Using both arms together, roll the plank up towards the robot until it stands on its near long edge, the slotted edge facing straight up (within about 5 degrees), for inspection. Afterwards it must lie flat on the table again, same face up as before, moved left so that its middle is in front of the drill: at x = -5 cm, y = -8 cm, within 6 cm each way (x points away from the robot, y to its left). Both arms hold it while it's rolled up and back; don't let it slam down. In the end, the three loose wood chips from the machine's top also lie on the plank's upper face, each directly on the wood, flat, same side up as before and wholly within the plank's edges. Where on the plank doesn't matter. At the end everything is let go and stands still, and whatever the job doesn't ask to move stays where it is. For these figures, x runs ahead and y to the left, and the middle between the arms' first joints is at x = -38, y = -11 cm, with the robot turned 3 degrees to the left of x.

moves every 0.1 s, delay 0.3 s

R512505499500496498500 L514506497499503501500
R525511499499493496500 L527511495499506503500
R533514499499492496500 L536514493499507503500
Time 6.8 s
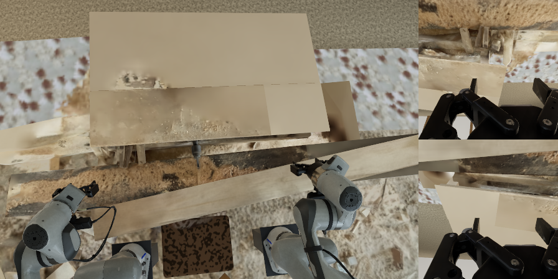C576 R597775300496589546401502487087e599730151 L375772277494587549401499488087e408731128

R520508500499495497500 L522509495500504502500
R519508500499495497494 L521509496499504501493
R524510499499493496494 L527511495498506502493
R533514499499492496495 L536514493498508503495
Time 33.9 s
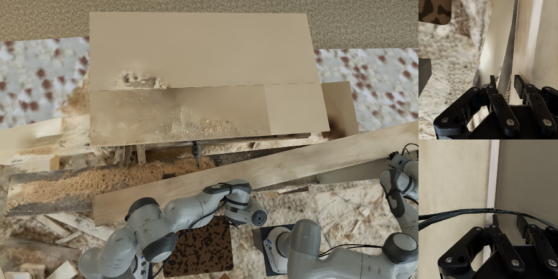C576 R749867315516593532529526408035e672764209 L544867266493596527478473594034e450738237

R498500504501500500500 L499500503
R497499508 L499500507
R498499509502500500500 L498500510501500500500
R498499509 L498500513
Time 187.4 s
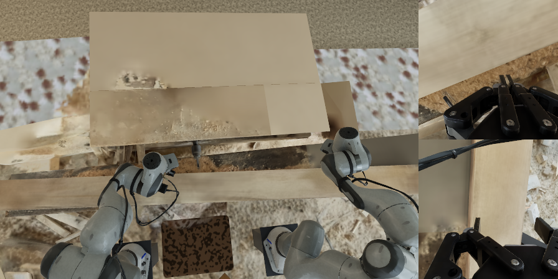C576 R657836296524591466510463408085e638716213 L441846294498600500407498536005e410706210

L492513489
L495511493
L498511496
L498510498
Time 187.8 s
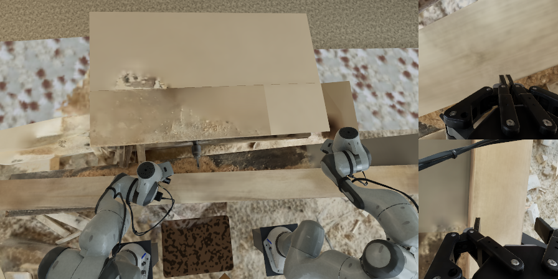C576 R657836296524591466510463408085e638716213 L437851288500600500407500536005e409705209

L498508498
L498504499
L499504500
L500506502
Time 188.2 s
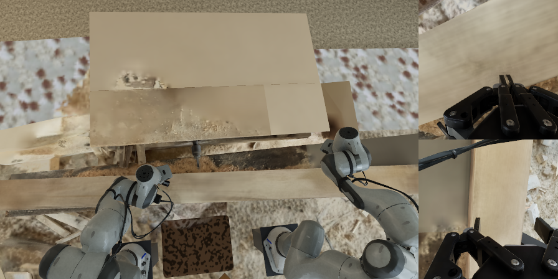C576 R657836296524591466510463408085e638716213 L436856285500600500407500535005e409706211

L500507502
L500505502
L500503502
L500502502
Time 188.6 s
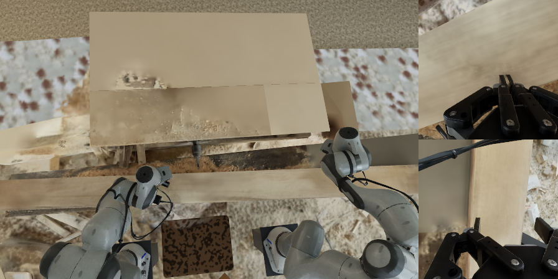C576 R657836296524591466510463408085e638716213 L435858285500600500407500536005e409706212

L500503502
L500501502
L500500502
L500500502500500499517
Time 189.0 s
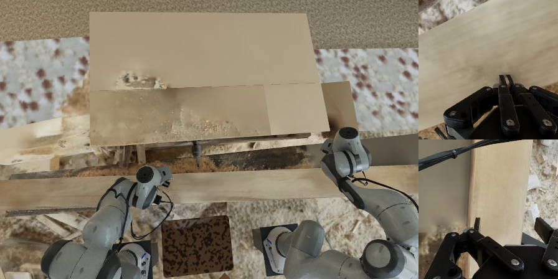C576 R657836296524591466510463408085e638716213 L435859285500600500407500536005e410707213

L500500502500500499517
L500500501500500499516
L500501501500500500508
hold
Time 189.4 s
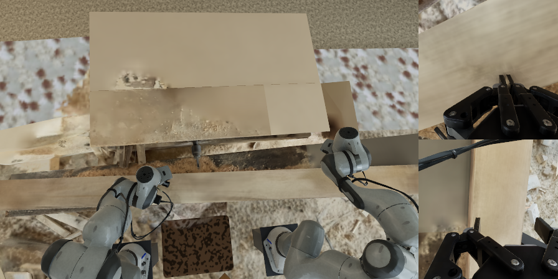C576 R657836296524591466510463408085e638716213 L435859285501600500407501536014e410707214

hold
hold
hold
hold
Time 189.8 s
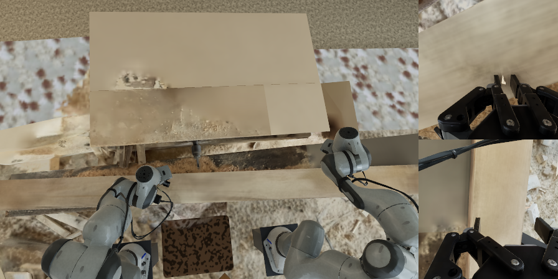C576 R657836296524591466510463408085e638716213 L435859285501600500407501536022e410707214

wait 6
L500496499
L500492499
L501475506500498501500
L502462513500497502500
L504457523500495503500
L505463528500493504500
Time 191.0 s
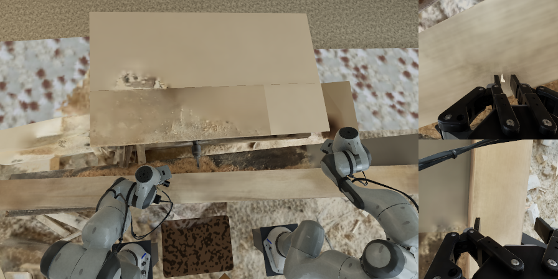C576 R657836296524591466510463408085e638716213 L435855286501600501406500535022e409706211

L507471537501492504500
L507472541501491505500
L505478538501492505500
L504483534501493504500
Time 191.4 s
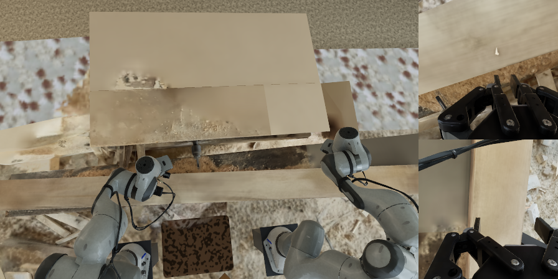C576 R657836296524591466510463408085e638716213 L437840296497600502404497527022e408705205

L504486530501494503500
L503488532500495503500
L502490534500494503500
L502493533500494502500
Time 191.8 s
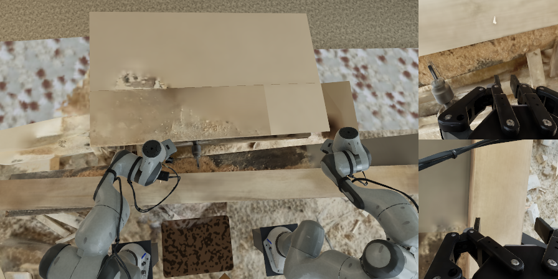C576 R657836296524591466510463408085e638716213 L440830312491600504402491515022e409707213

L500495533500495501500
L499496535500496501500
L499498536500496501500
L499500536500495501500
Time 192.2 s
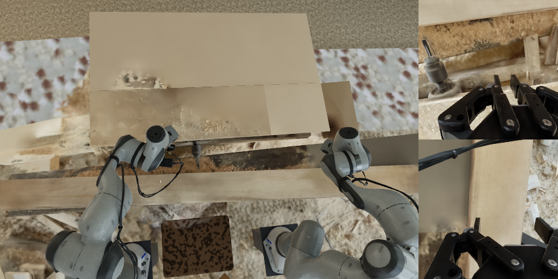C576 R657836296524591466510463408085e638716213 L441827325489599504401489507022e411710222

L499499535500495500500
L498499533500496500500
L500500521
L501500516500498501500
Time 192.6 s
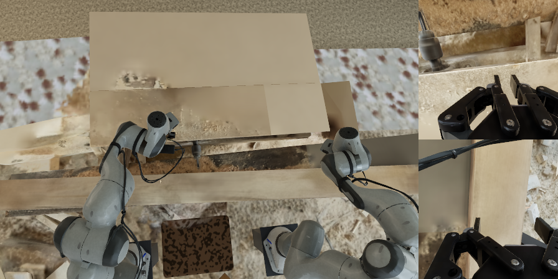C576 R657836296524591466510463408085e638716213 L440826340488599504401488501022e412715231

L500499515500498501500
L499500518500498500500
L499502515499498500500
L499501511
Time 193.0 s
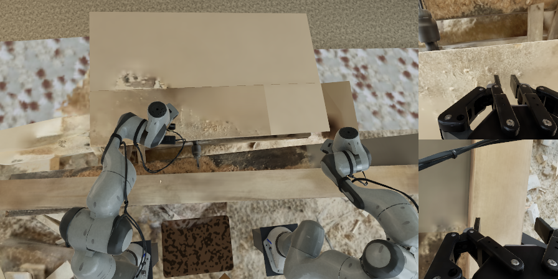C576 R657836296524591466510463408085e638716213 L440826348488599504401488498022e413719238

L500499508500498500500
L500499508
L500500507
L500501509
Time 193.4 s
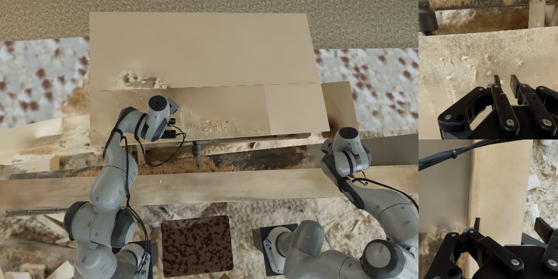C576 R657836296524591466510463408085e638716213 L440826353488599504401488496022e414722242

L499501508499499500500
L499500504
hold
hold
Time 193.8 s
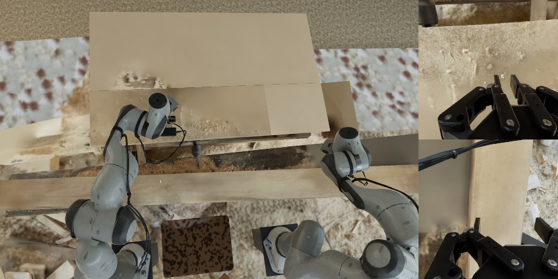C576 R657836296524591466510463408085e638716213 L440826356488599504401488495022e414724243

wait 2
L498507501
L496514502500499501500
L497517503
L498513503
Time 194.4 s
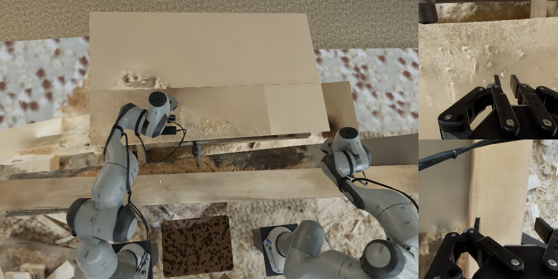C576 R657836296524591466510463408085e638716213 L440827356488599503401488495022e414725245

L499506501
L499504500
L500504501
L500504501
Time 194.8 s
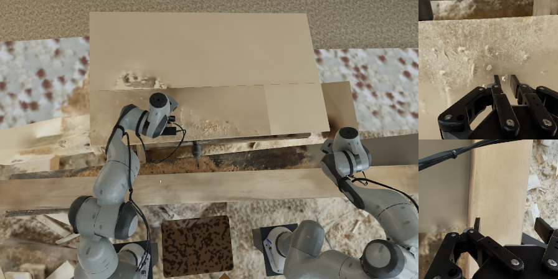C576 R657836296524591466510463408085e638716213 L439832357487599503401487494022e414727246

L499503501
L499502501
hold
hold
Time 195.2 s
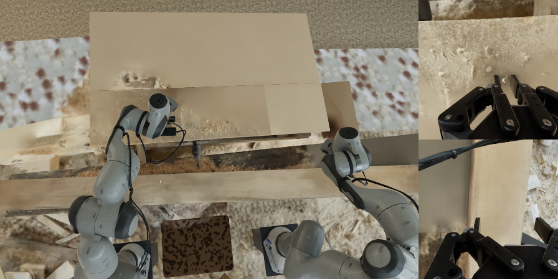C576 R657836296524591466510463408085e638716213 L438833357487599503401487494022e414727246

L500501501501500500478
L500501501500500500478
L500501500500500500481
L499500500500500500490
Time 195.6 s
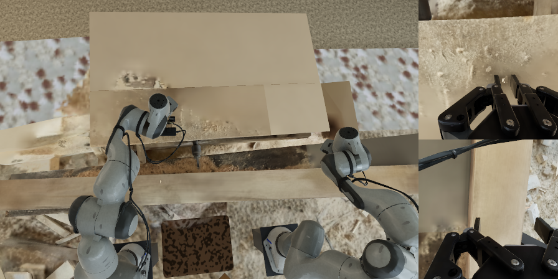C576 R657836296524591466510463408085e638716213 L438833357487599503401487494019e414727246

hold
hold
hold
hold
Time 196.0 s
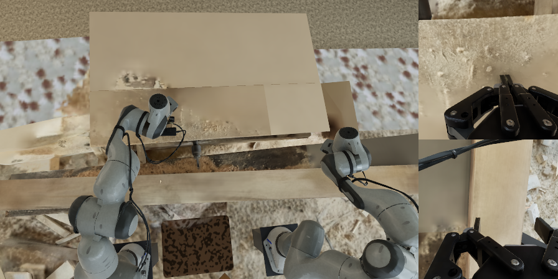C576 R657836296524591466510463408085e638716213 L438833357487599504401488494003e414726246

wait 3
L500499500
L501497499
L501492499
L502487499
L503482498
L504480499
L503488499
L502496499
L501502500
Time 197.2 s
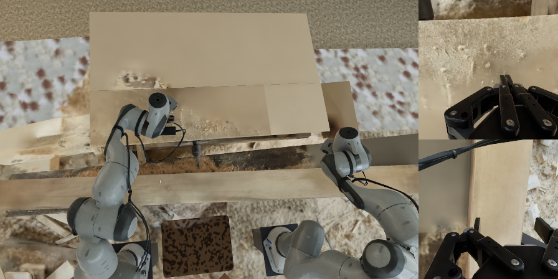C576 R657836296524591466510463408085e638716213 L439827357487599504401487494003e414725245

hold
hold
hold
hold
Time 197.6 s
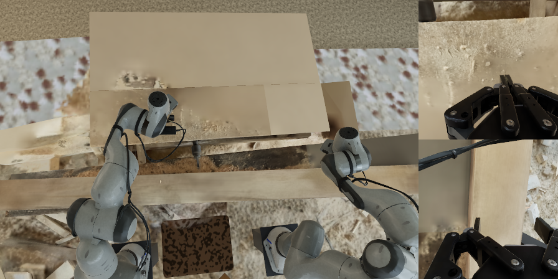C576 R657836296524591466510463408085e638716213 L439826357487599504401487494003e414724243

hold
L502500485
L504501470499500499497
L505500460
L502499476
L502501478500500498497
L504503472
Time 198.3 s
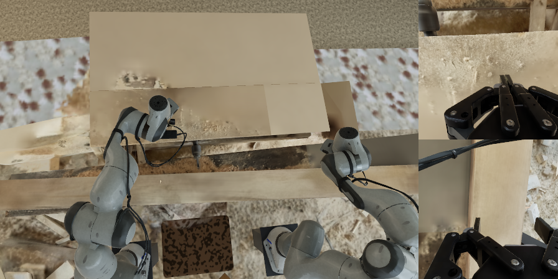C576 R657836296524591466510463408085e638716213 L441826347488599502401488494003e414721239

L505502462500500498497
L505501461501500498497
L505504463
L504506465500500498497
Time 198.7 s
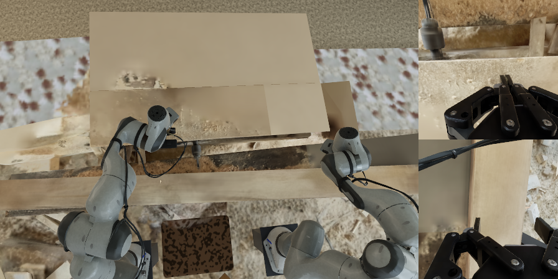C576 R657836296524591466510463408085e638716213 L442827336490599502401490494003e413715231

L505509466
L504512466500500498497
L505514467500500498497
L505515468500500497497
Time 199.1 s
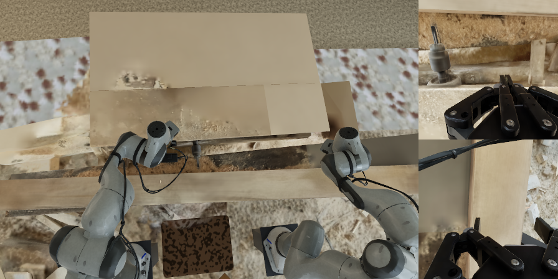C576 R657836296524591466510463408085e638716213 L444829322493600501400493494003e411710221

L505516469
L505519469501500498497
L505520470
L504520470500500498497
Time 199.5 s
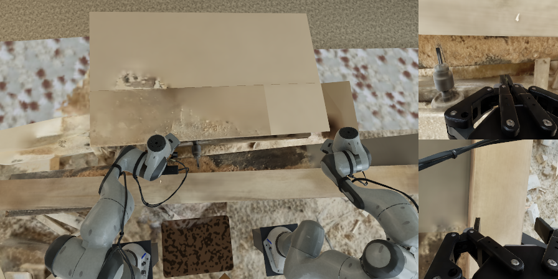C576 R657836296524591466510463408085e638716213 L446835309495600500400495495003e411707215

L504520471
L505521473500500498497
L504520476
L504518479
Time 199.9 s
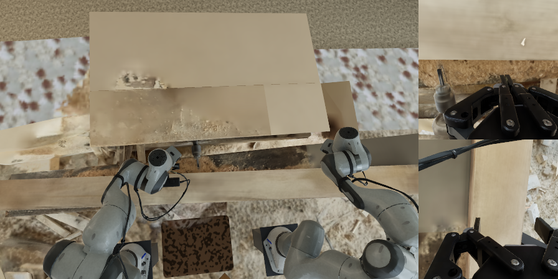C576 R657836296524591466510463408085e638716213 L448844297498600500400498495003e411706212

L502510490
L502510494500500499497
L500511495
L500514493
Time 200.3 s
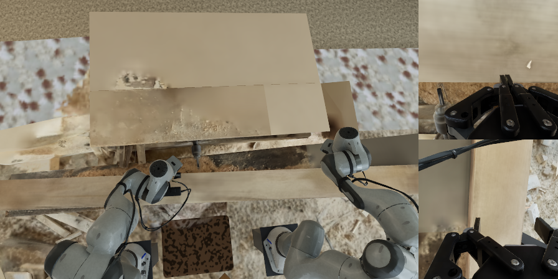C576 R657836296524591466510463408085e638716213 L450850289499600500400499495003e412706212

L501511494
L501508495
L501505497
L500506498
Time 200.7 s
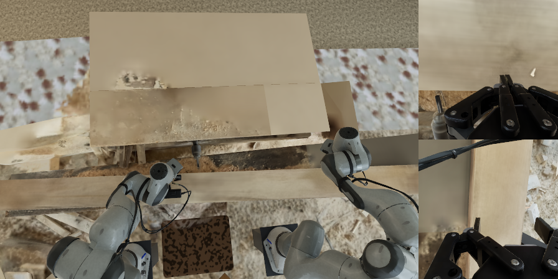C576 R657836296524591466510463408085e638716213 L450855287500600499400500494003e413707214

L500507499
L500506499
L500504500
L500503500
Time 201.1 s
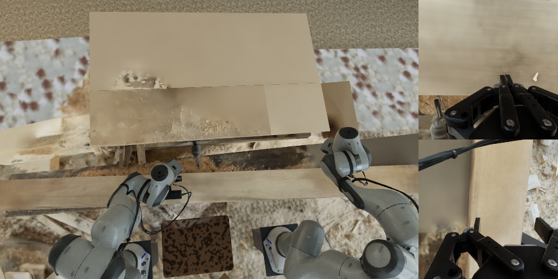C576 R657836296524591466510463408085e638716213 L450857286500600499400500494003e413708215

L499503500
L499503500
hold
hold
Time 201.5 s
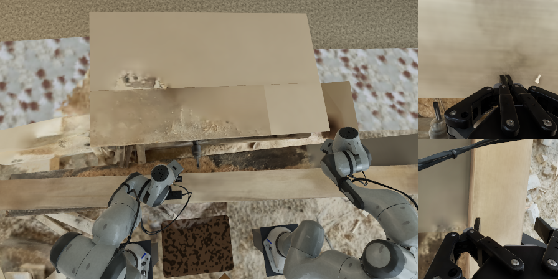C576 R657836296524591466510463408085e638716213 L450859286500600499400500495003e413708217

L500500500501500500519
L500500500501500500519
L500501499500500500517
L500500499500500500509
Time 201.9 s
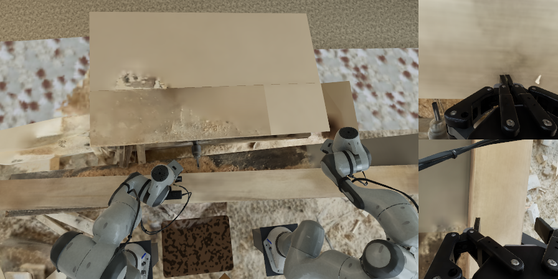C576 R657836296524591466510463408085e638716213 L450859286500600500400500494004e413708217

hold
hold
hold
hold
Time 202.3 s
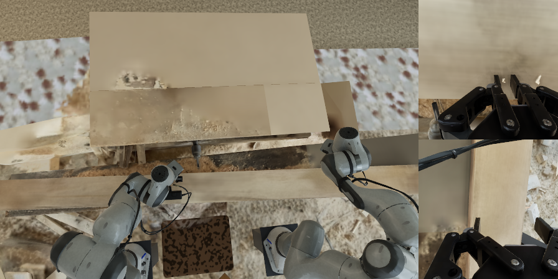C576 R657836296524591466510463408085e638716213 L450859286500600500400500494022e413708216

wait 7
L500497500
L500493500
L499476505500503501500
L498461511499506501500
L497458520499510502500
L497467525499514503500
L497478531499516504500
L495479535499518505500
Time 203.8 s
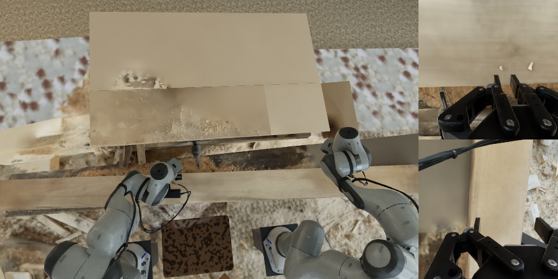C576 R657836296524591466510463408085e638716213 L450847289499600501400499501022e412706210

L495479537499519505500
L495480537499518505500
L496483536499517504500
L496485536499516504500
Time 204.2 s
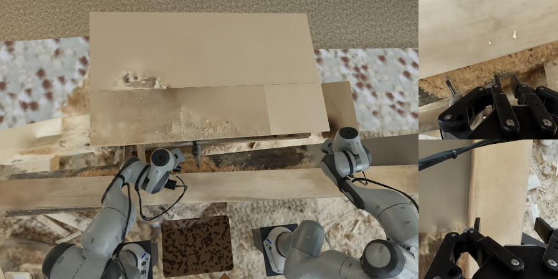C576 R657836296524591466510463408085e638716213 L448835304493600502405493529022e411706212

L497491527499511503500
L497494528499510502500
L497496532498513501500
L496496536498513502500
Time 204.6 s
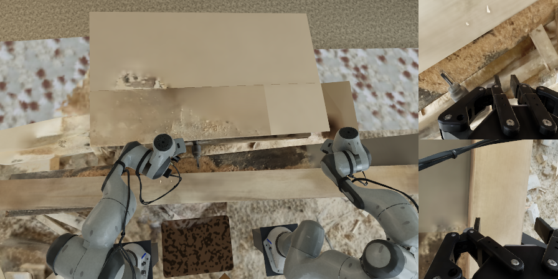C576 R657836296524591466510463408085e638716213 L447829317488599503414488549022e412709218

L498498536498512502500
L499499535499512501500
L498500535498511501500
L497501525498507501500
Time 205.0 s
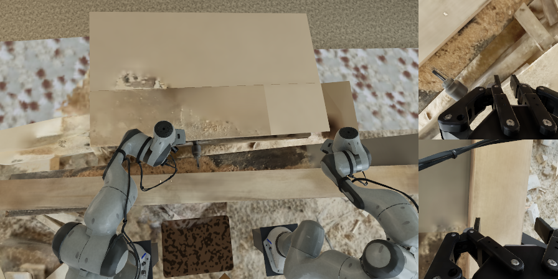C576 R657836296524591466510463408085e638716213 L447828330487599504425488565022e413713227

L499500521498506501500
L498499518499506500500
L497500520499506501500
L498501516499505501500
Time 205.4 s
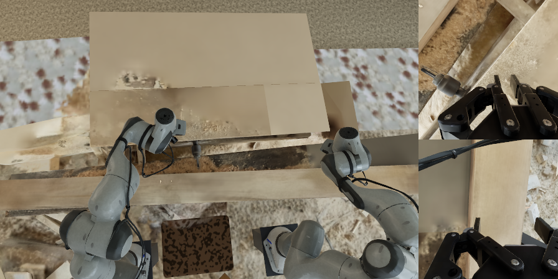C576 R657836296524591466510463408085e638716213 L447828341487599504433489574022e414718235

L500500513499504501500
L499500510
L498501509499502500500
L498501508499503500500
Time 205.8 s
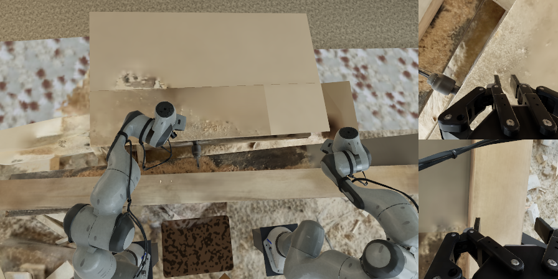C576 R657836296524591466510463408085e638716213 L446827347487599504439489578022e414721239

L498500508
L499500508499502501500
L499501506
L499501503
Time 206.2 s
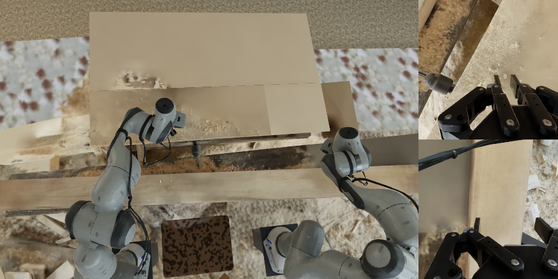C576 R657836296524591466510463408085e638716213 L446827350487599504441490580022e414723242

hold
hold
hold
hold
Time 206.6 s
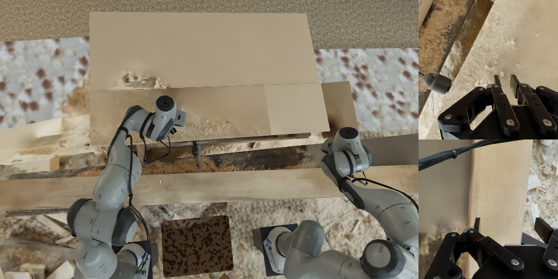C576 R657836296524591466510463408085e638716213 L446827352487599503442490581022e414724243

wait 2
L499507502501501500500
L498514503501502499500
L498516503
L498513501
L500506500
L500505500
L500504501
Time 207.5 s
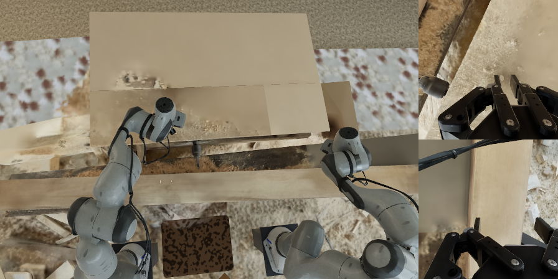C576 R657836296524591466510463408085e638716213 L445832353487599504444490582022e414725244

L500504501
L500502500
L500502500
hold
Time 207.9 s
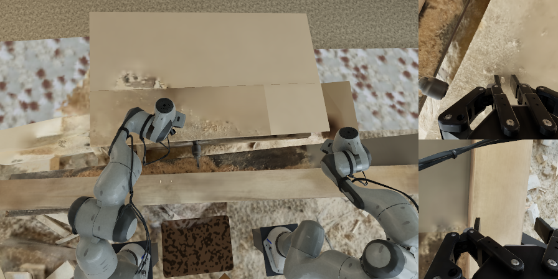C576 R657836296524591466510463408085e638716213 L445834353488599504444490582022e414725245

hold
L500501500500500500478
L500501500500500500478
L500501500500500500481
L500501500500500500490
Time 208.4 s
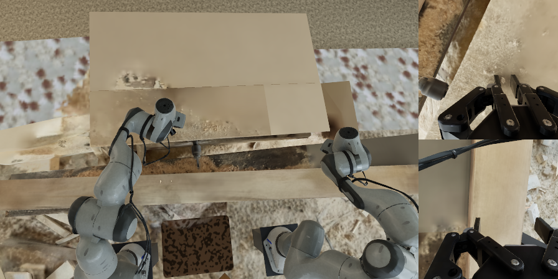C576 R657836296524591466510463408085e638716213 L445834353488599504444490582019e414725245

L500500501500500500495
L500500500500500500495
L500500500500500500495
hold
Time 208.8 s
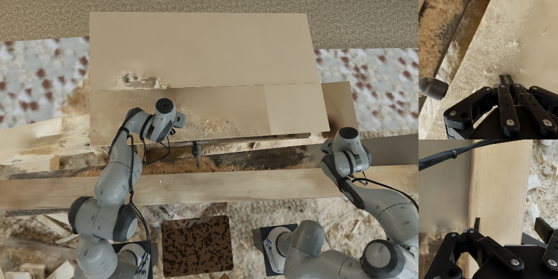C576 R657836296524591466510463408085e638716213 L445834353487599504444490582005e414725245

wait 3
L500499500
L500497500
L501492500
L502486500
L503481498
L503479497
L502487498
L501495499
hold
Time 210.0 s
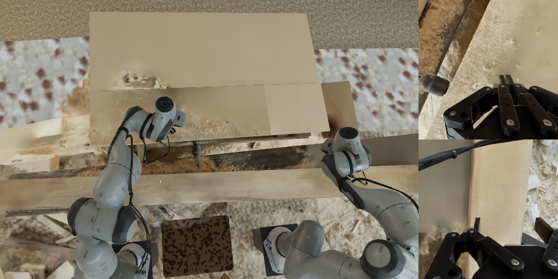C576 R657836296524591466510463408085e638716213 L446828353487599504444489582005e414724244

hold
L500498500
hold
hold
